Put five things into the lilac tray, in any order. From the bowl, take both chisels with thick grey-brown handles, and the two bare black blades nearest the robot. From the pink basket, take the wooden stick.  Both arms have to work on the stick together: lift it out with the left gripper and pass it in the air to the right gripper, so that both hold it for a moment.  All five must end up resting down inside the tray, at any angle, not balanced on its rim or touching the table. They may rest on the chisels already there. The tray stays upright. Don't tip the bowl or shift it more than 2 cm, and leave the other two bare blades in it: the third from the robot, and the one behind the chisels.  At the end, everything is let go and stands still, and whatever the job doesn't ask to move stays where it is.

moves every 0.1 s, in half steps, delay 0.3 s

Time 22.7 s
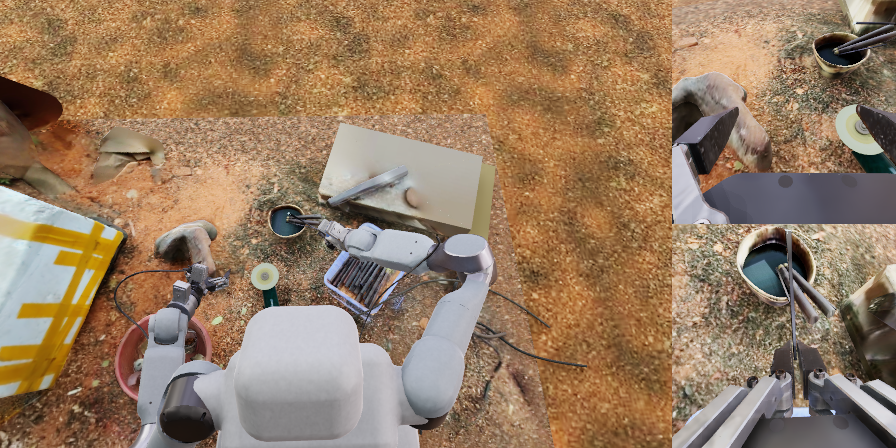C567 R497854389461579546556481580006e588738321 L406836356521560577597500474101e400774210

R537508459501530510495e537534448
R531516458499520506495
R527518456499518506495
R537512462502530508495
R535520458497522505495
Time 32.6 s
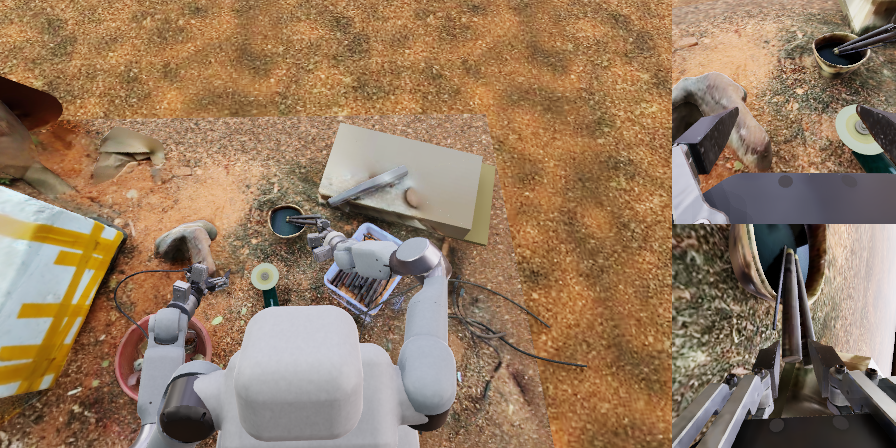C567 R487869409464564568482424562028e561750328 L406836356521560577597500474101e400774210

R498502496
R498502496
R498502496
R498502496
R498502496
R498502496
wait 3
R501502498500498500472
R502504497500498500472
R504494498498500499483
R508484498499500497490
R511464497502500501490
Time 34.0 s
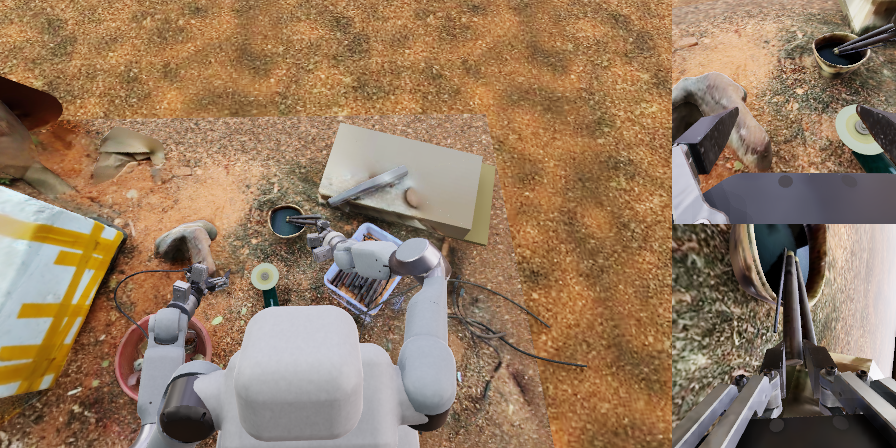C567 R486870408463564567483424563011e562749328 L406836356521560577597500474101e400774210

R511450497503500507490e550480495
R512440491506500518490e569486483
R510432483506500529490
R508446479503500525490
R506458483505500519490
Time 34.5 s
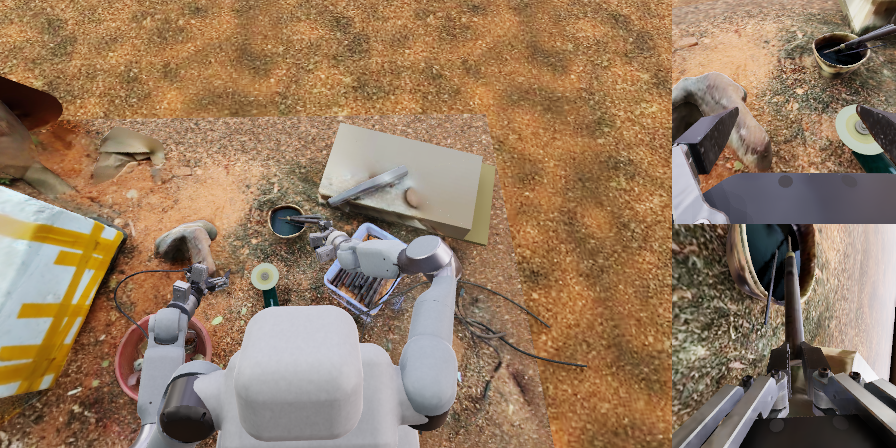C567 R489861407460561568487422561011e570746327 L406836356521560577597500474101e400774210

R495472492503500511490
R500492496
hold
R501498503
R502498504
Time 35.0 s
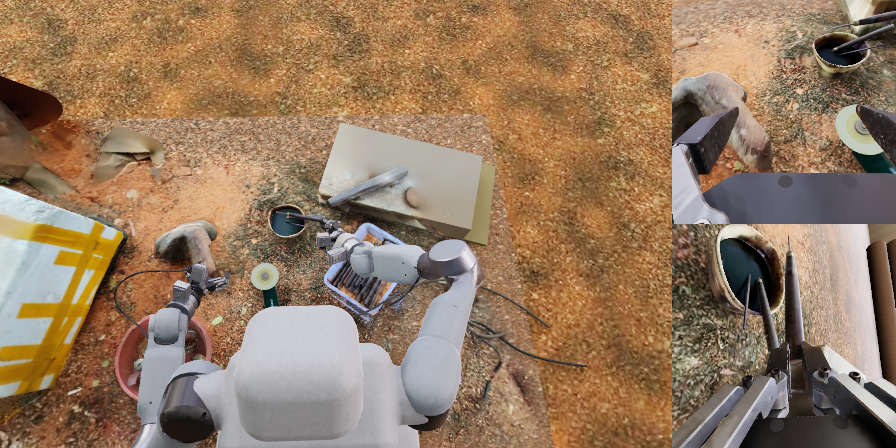C567 R490852403451553569498420560011e580744324 L406836356521560577597500474101e400774210

R502498504
R501496506
R502496504
R502498504
R502498504
R502498504
R502498504
R502498504
R502498504
R502498504
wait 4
R505502491498506503490
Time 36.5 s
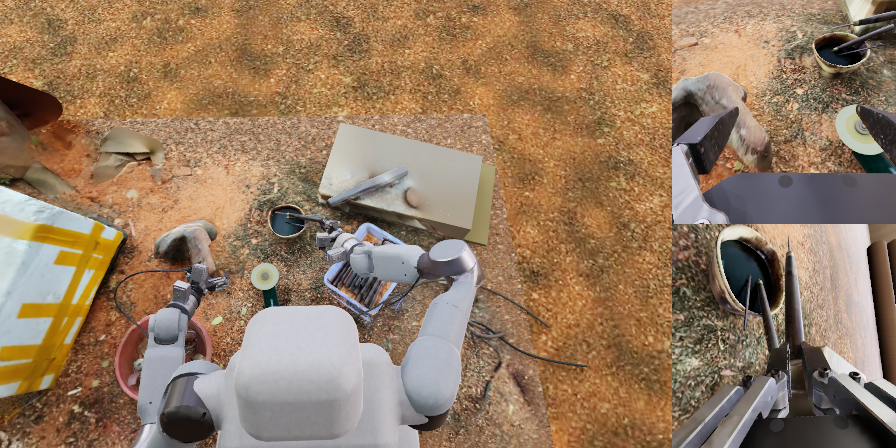C567 R491852404452553570498420560011e581745323 L406836356521560577597500474101e400774210

R509502485496512507490
R516508466491522511490
R517512454486528515490
R516512447485530517490
R517510449487532518490
R517510449485532517490
R517510449485530517490
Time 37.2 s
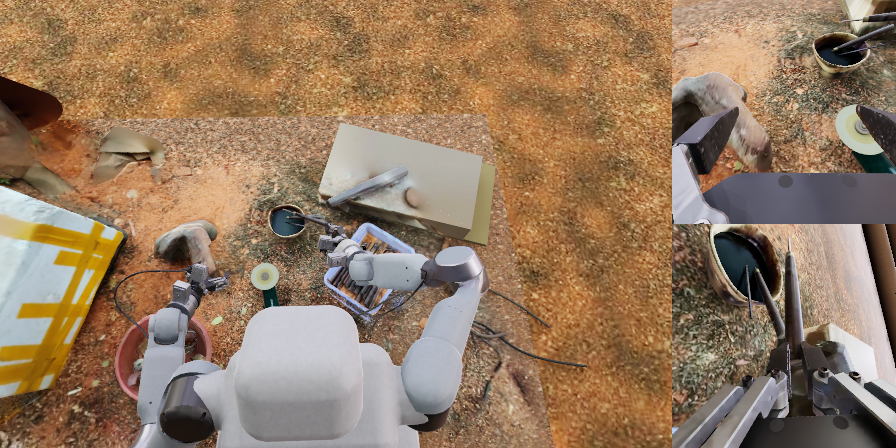C567 R497853398462554575519425563011e585748318 L406836356521560577597500474101e400774210

R518508452487530518490e520536456
R520512451487532518490e517540454
R519514450489532519490
R518514452491532518490
R519516453491532518490
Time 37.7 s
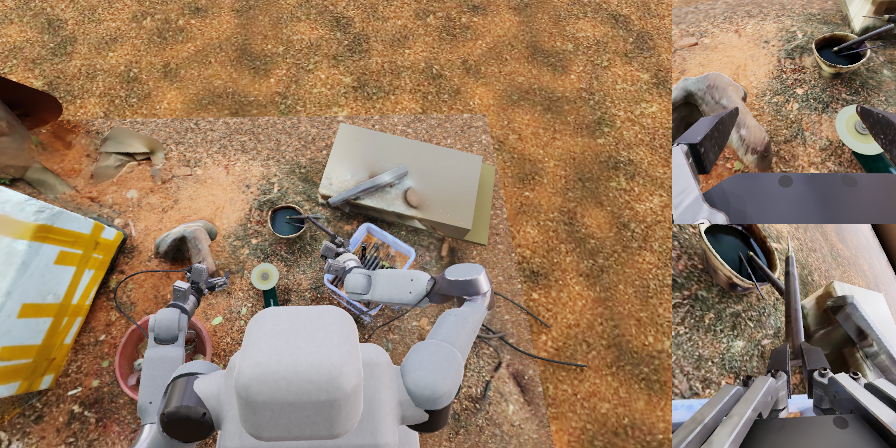C567 R505856387478559578551439560011e590757308 L406836356521560577597500474101e400774210

R519516453490532520490
R519514453490532520490
R521514454491532518490
R519516453491532518490
R520516456491532518490
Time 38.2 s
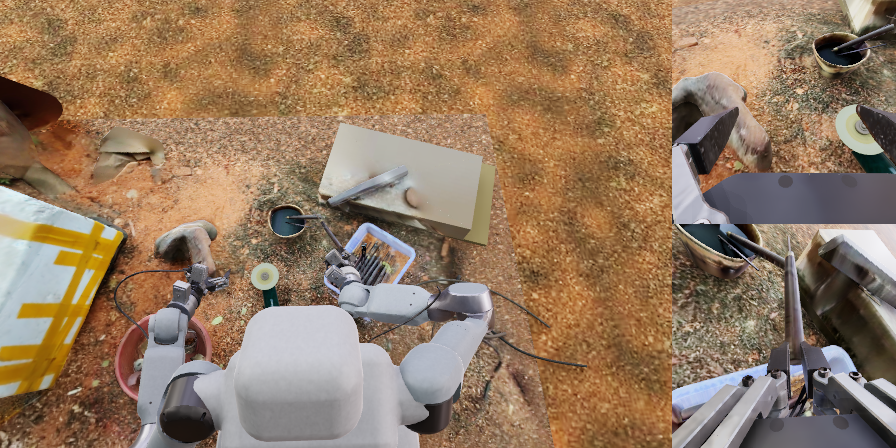C567 R511859378491562578574452547011e591764300 L406836356521560577597500474101e400774210

R516520458493532519490e499532452
R513522463495532520490e494534452
R514528462494532522490
R518528467495532520490
R520528468496534518490
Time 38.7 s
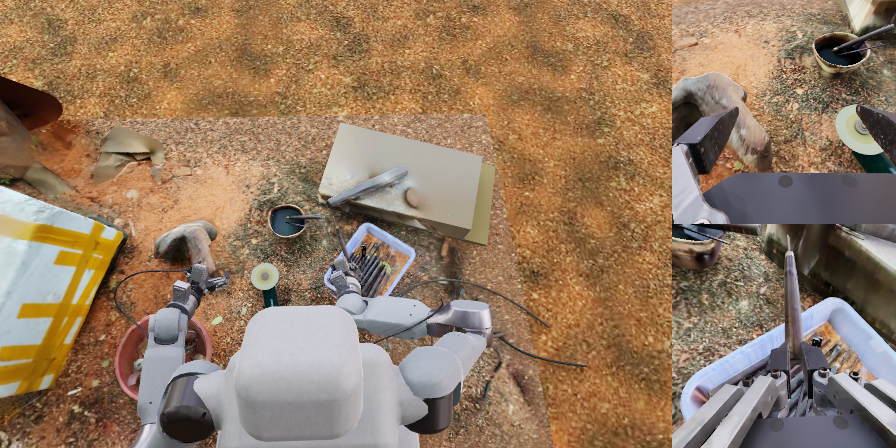C567 R517863368503566575591468525011e591771290 L406836356521560577597500474101e400774210

R516528466496534518490
R515534467496532518490
R515540472496532518490
R509528482495518511490
R505524489498514508490e487516476
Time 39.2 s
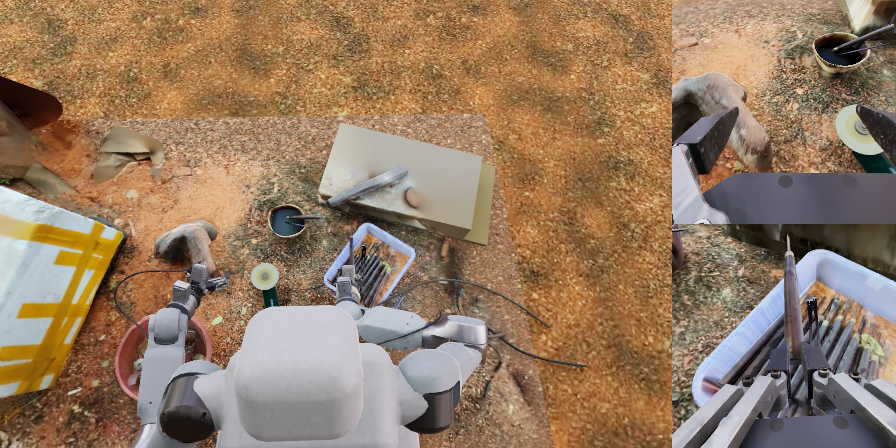C567 R522871360513571569599487494011e588777281 L406836356521560577597500474101e400774210

R502526492499516509490e482518475
R501530487498516511490
R505526489498512508490
R504520493500510504490
R500516493500508504490
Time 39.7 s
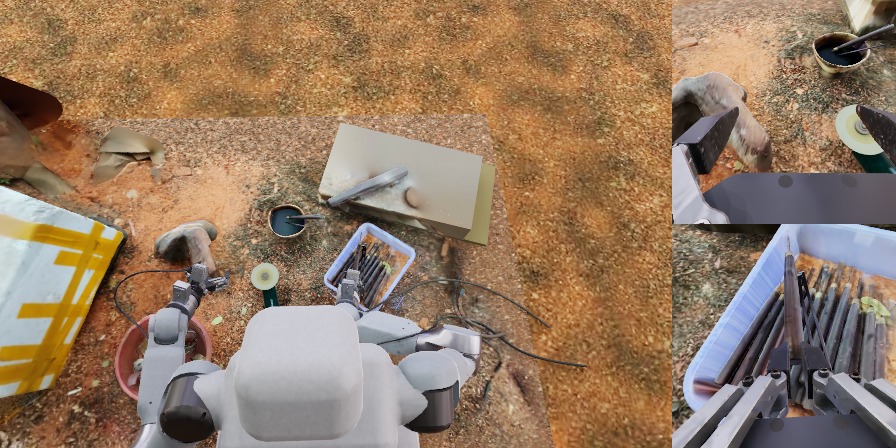C567 R523877358517573566598495481011e585781277 L406836356521560577597500474101e400774210

R499516490499508506490
R501516491499508506490
R498518492497508505490
R497512493
R498504496
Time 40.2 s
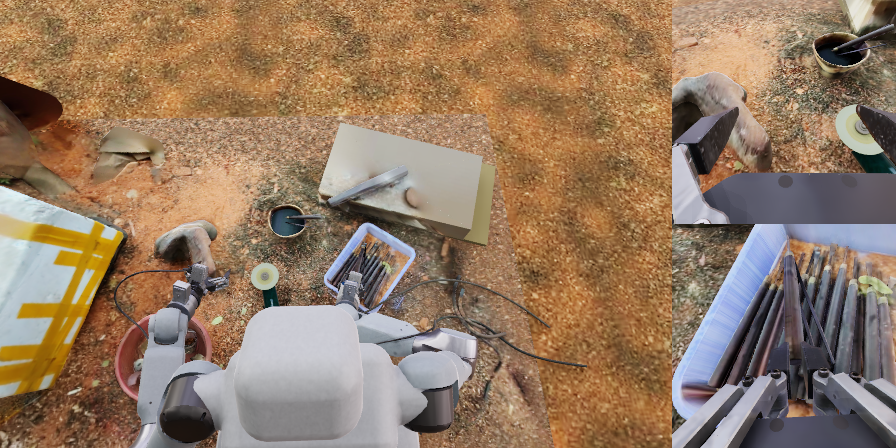C567 R525881357519574565596499473011e583782275 L406836356521560577597500474101e400774210

R498502496
R498502496
R498502496
R498502496
R498502496
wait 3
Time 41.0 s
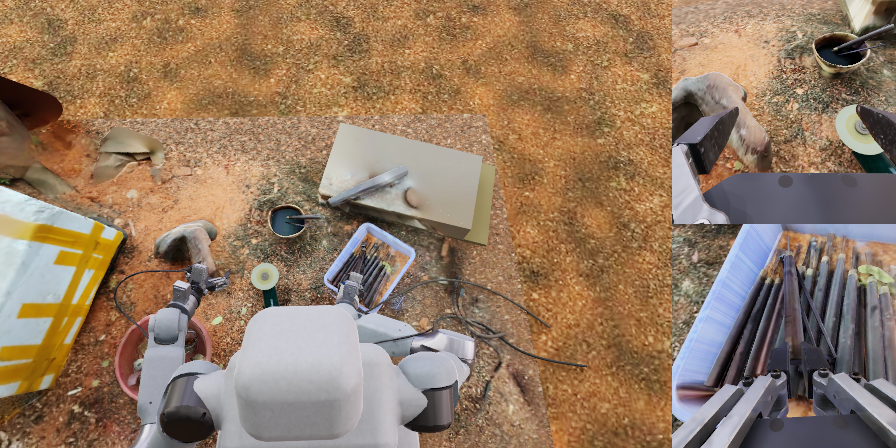C567 R524882357519575563596500471011e582783275 L406836356521560577597500474101e400774210

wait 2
R500498500500500500518
R500498500500500500518
R499484497503494495515
R499470497506490490505
R496450495506480483500
R493430496509474477500
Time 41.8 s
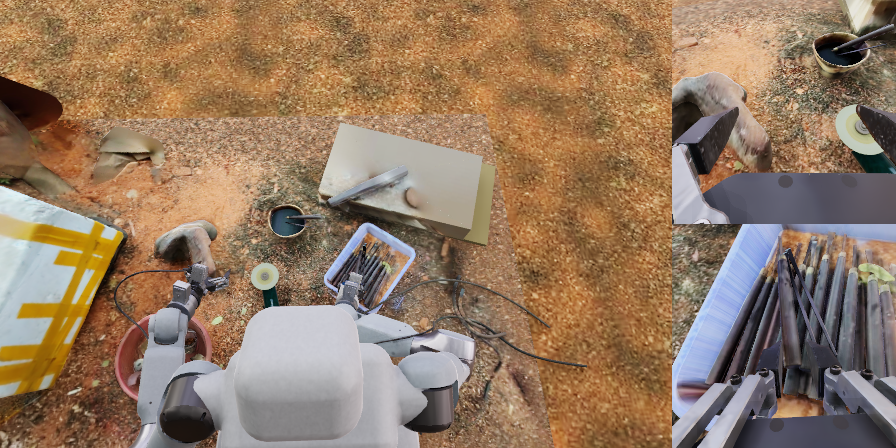C567 R524881357519574564596499472026e582783275 L406836356521560577597500474101e400774210

R488438509510472476500
R481460516510472476500e501498506
R479476530511472474500e489504507
R481492528508474475500
R483496532510474473500
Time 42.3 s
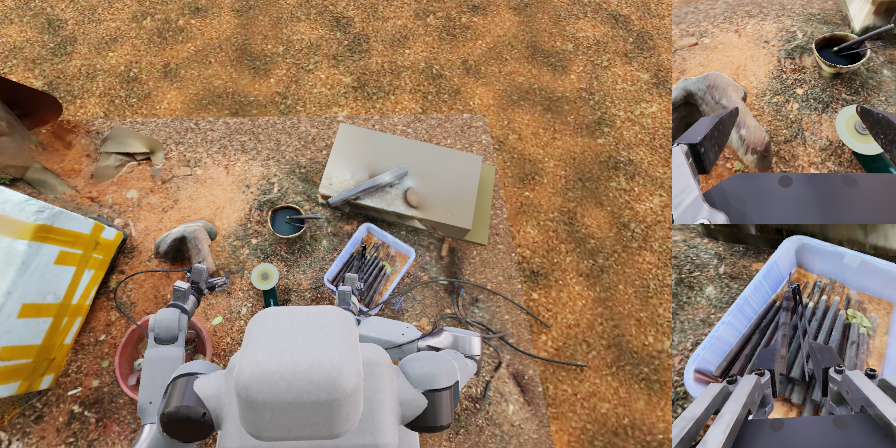C567 R523868358518565574598481492027e585780277 L406836356521560577597500474101e400774210

R484492537511474474500
R483494536510472473500
R483492536511472471500e490500517
R481492538512474472500e489500514
R484496534510476473500
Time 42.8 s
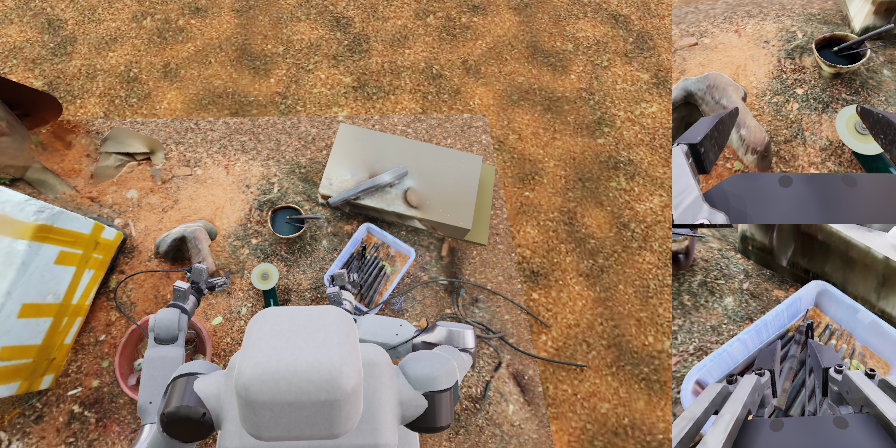C567 R517866367512553584589456515027e582780282 L406836356521560577597500474101e400774210

R485494536510474473500
R484490537511472474500
R483492536510472473500
R483492536511474471500
R481490538512474472500
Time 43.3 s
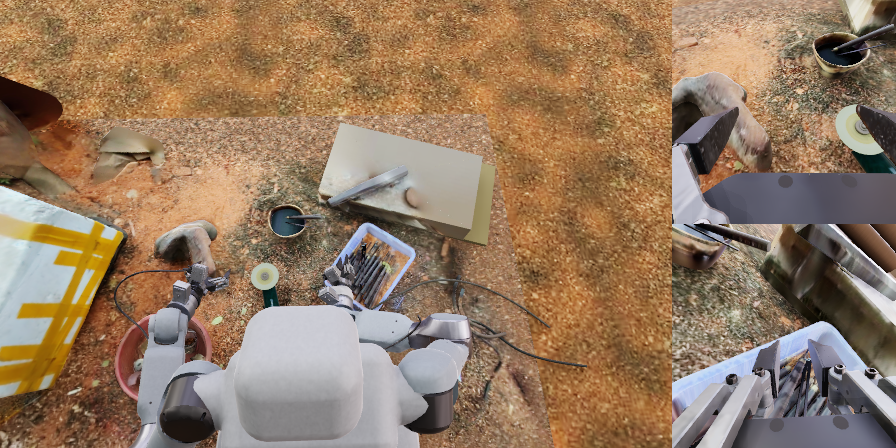C567 R512864374503544590573438528027e580779287 L406836356521560577597500474101e400774210

R483492536512472472500
R486492538511472471500
R484492537510474473500
R481490538511474474500e495484527
R481490538512474472500e495484527
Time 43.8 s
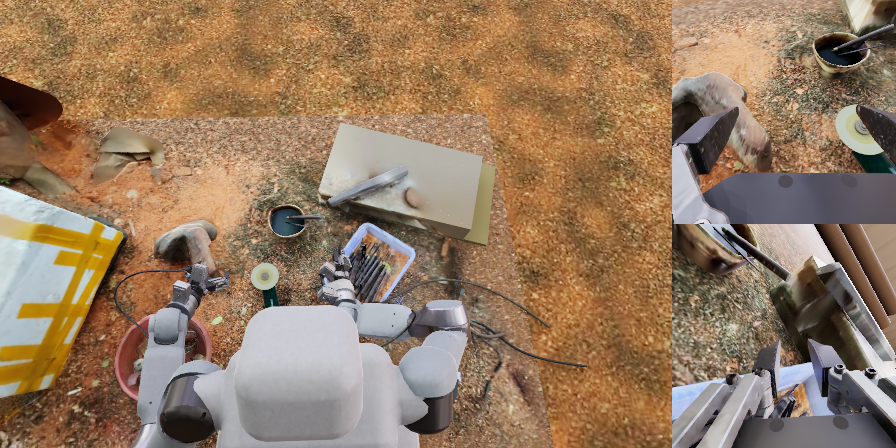C567 R507862383490536593548420536027e579775296 L406836356521560577597500474101e400774210

R487492537512474472500
R484490537512472472500
R486492538511474471500
R485490540512474472500
R483488539511474474500
